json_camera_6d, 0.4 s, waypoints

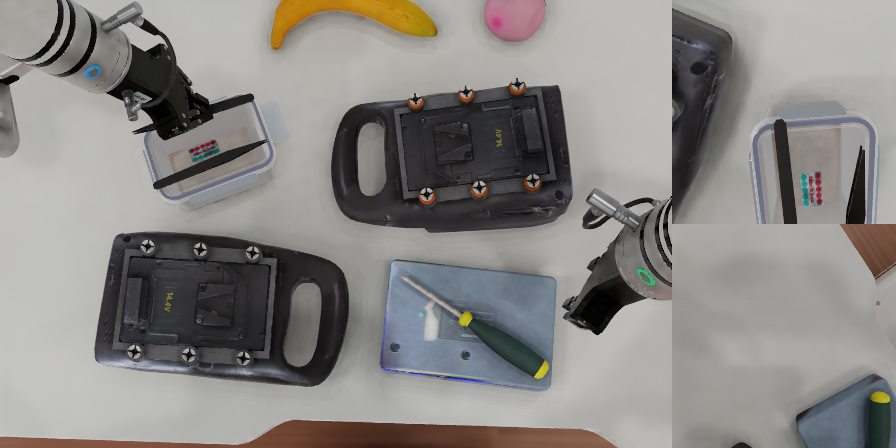R 206 51 628, 0 22 97, -58 80 -18, 34. L -134 -111 748, 40 16 90, -28 -92 28, 9. Camera 800, -7 -27 -96
{"right": {"position": [0.206, 0.051, 0.628], "rotation": [0.817, 0.562, -0.127, -0.577, 0.796, -0.182], "gripper": 0.034}, "left": {"position": [-0.134, -0.111, 0.748], "rotation": [-0.873, 0.367, 0.320, -0.282, -0.917, 0.283], "gripper": 0.009}}

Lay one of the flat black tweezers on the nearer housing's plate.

{"right": {"position": [0.207, 0.051, 0.628], "rotation": [0.814, 0.566, -0.128, -0.581, 0.794, -0.181], "gripper": 0.035}, "left": {"position": [-0.137, -0.107, 0.737], "rotation": [-0.877, 0.362, 0.316, -0.280, -0.919, 0.276], "gripper": 0.003}}
